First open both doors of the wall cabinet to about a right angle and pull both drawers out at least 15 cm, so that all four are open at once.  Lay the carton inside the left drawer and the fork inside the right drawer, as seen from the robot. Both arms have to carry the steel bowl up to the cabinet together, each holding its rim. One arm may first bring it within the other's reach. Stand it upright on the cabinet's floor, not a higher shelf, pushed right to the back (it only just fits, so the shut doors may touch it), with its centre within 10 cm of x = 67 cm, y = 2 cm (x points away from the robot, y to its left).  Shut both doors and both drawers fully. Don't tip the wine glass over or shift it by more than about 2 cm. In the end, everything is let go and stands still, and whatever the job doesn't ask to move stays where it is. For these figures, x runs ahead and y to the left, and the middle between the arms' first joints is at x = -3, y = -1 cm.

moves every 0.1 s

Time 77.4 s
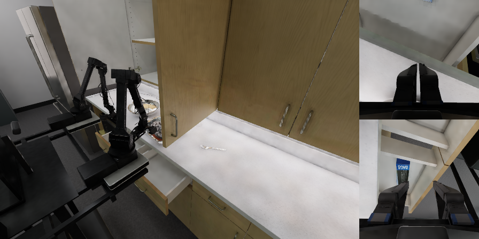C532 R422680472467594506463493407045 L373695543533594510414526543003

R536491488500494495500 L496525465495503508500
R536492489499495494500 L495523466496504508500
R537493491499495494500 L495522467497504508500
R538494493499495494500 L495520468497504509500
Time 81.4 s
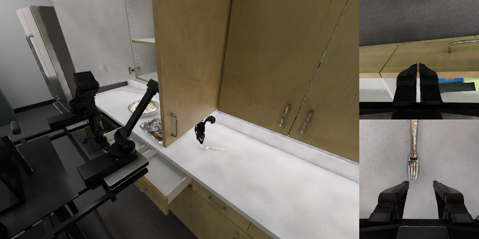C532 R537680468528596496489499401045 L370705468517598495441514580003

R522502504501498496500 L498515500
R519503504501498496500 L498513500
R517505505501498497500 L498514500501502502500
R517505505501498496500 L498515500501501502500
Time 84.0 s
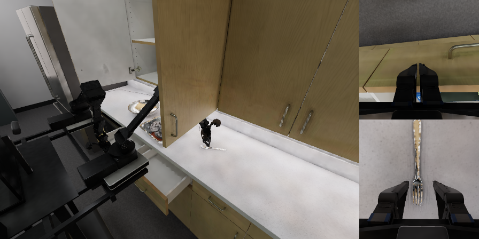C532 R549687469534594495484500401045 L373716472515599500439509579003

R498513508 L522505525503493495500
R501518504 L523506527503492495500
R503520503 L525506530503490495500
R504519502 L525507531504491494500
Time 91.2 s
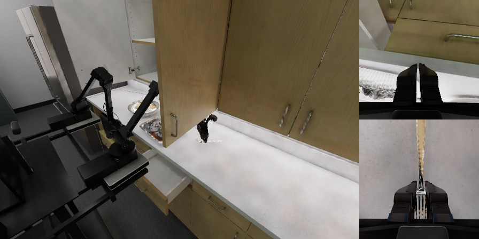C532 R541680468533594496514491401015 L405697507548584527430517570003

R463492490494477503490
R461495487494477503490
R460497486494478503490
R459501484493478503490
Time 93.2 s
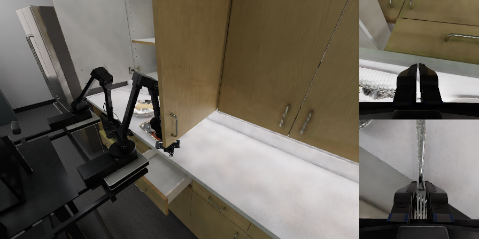C532 R483686446520591537598483489015 L405697507548584527430517570003

R453520473498479506490
R453521472496479508490
R455523474495479509490
R457525475495479509490
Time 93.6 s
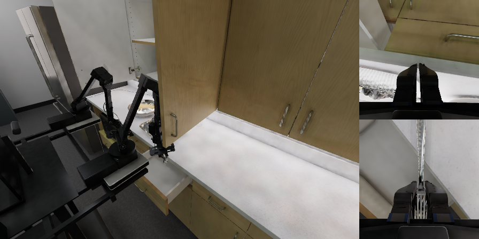C532 R473691441507592539598486516015 L405697507548584527430517570003

R462529477495478509490
R465533480495478509490
R471536484495478509490
R476538485495478508490
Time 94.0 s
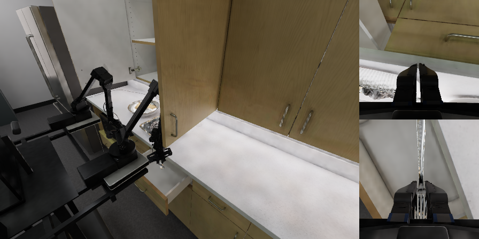C532 R466701437491593535590492542015 L405697507548584527430517570003

R478539486495478506490
R479539487495478505490
R481541488495479505490
R480543488495480505490
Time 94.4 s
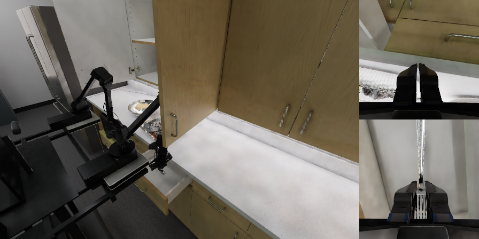C532 R465713435482594528577495564015 L405697507548584527430517570003

R481540490496485505490
R481536490496491505490
R482532491497495504490
R481528490497497504490
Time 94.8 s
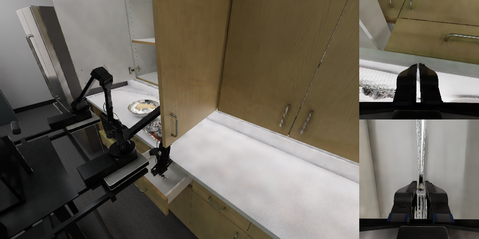C532 R465725435479595525570497572015 L405697507548584527430517570003

R480521491498498505490
R481518491498499505490
R482515491498499504490
R481514490498499504490
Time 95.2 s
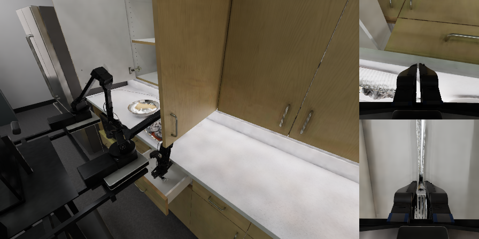C532 R465730435479595525569497572015 L405697507548584527430517570003

R481513491498499504490
R481513490498500505490
R481510490497499505490
R480510490497499505490
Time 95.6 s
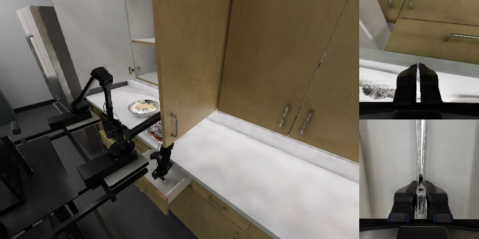C532 R465732435479595525569496572015 L405697507548584527430517570003

R481510490497500504490
R480509490498500505490
R480507490498499505490
R481505490498499504490
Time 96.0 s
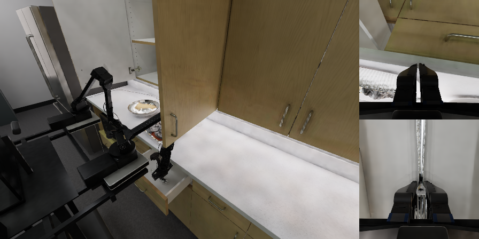C532 R465734436479595525569496572015 L405697507548584527430517570003

R481504489497500504490
R480504489497500505490
R479504489497499505490
R484502492498499504490
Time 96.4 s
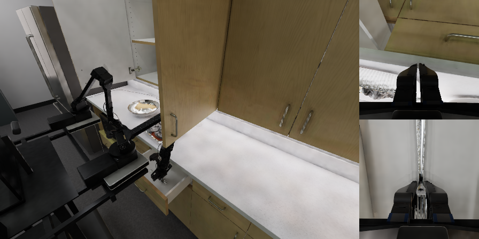C532 R463735434477594524569498572015 L405697507548584527430517570003

R489501494
R491500496
R495500497
R497500498
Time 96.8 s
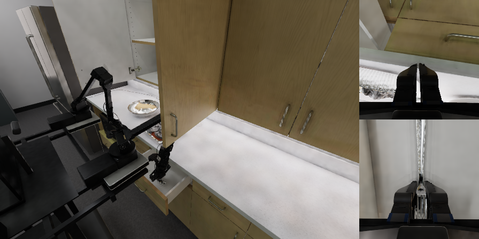C532 R461735433475594523569500572015 L405697507548584527430517570003

hold
hold
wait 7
R500500500500500500517
R500500500500500500517
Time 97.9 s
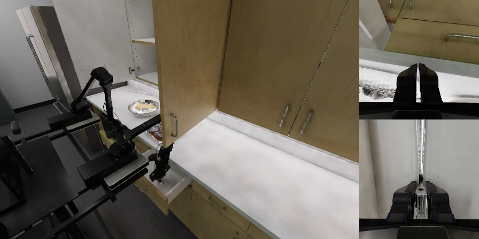C532 R460735433475594523569501573023 L405697507548584527430517570003

R501500500500500499513
hold
hold
hold
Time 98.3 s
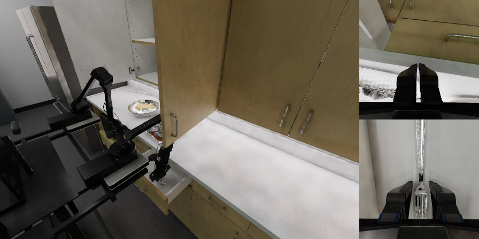C532 R461735433476594523569501572030 L405697507548584527430517570003

hold
R499493501
R500487501
R502474502
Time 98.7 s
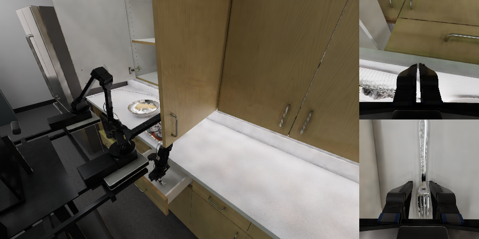C532 R459732433475594522569501572030 L405697507548584527430517570003

R503464502
R498463503500497499500 L498499500497499500540
R493468503500495499500 L496498501496498499540
R480474505500489499500 L491493503492495499531
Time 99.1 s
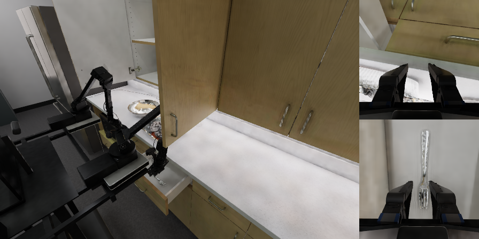C532 R457721433474594521566501575030 L404696507548584525429520568041

R471478506500484499500 L487488504488493499511
R466483508500480498500 L483485505484491499500
R466486509500478497500 L482483505482490499500
R468488513501478495477 L484481505482489499500
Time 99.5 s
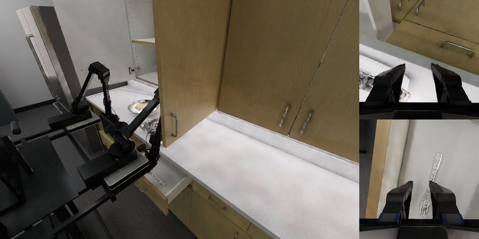C532 R445715436471595514545501589024 L399691509547588513422533553048

R470489516503479494477 L486480505483489499500
R473490518504479493488 L488478509484487501500
R475491520504480493500 L491476514485486502500
R476492520504480493500 L491475522489484506500
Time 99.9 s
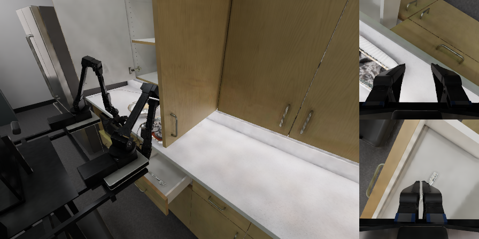C532 R435712442476596510520495598004 L396683513544590503414541530048

R476493521505480492500 L492475528493484509500
R476493520505479492500 L491476531498484512500
R475492521506480493500 L494474535502485513500
R485494515504488495500 L497483522502490509500
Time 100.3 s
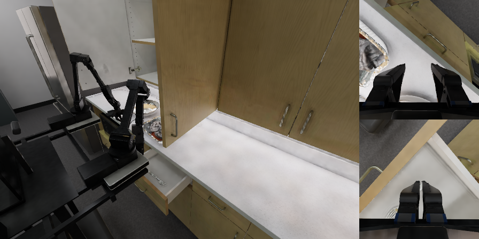C532 R427710448481598509494490599004 L392675522529595507405528511048

R485492516505488496500 L496483525505490509500
R482490519506485495500 L495480530508490509500
R483491517505488496500 L497482526507492507500
R480489514505487496500 L495484529508491505500
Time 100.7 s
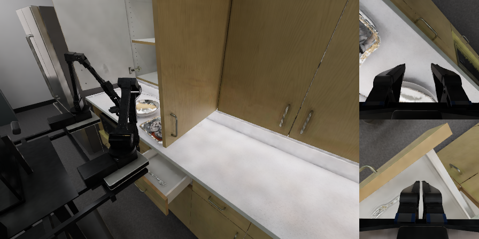C532 R422708451485598510478487597004 L390669530518597517402518502048

R478487514506486496500 L493485534510488505500
R479488512506487497500 L494486532509489503500
R478488505505487497500 L493490534510490502500
R478487498504485496500 L492493538511489500500
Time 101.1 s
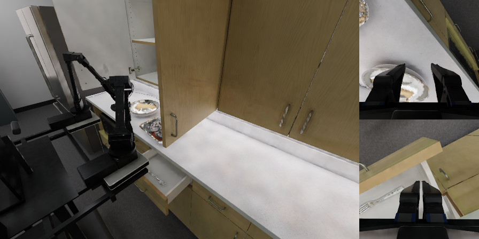C532 R415704454487598513461483590004 L386666541511595530402514489048

R479488497503486497500 L493494535510490500500
R480488491502486497500 L491498536510490499500
R481489485502486497500 L488502538511488499500
R482490486502487498500 L489503533509490499500
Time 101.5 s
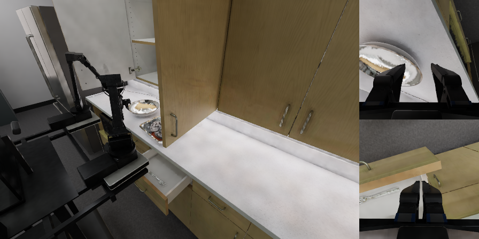C532 R408700450489599512444484581004 L383665553508590543405519477048

R484493482502485498500 L488505534509491499500
R486494478502484498500 L489507538510489498500
R488496481501487498500 L490506532508491499500
R490501485500489498500 L492508533508492497500
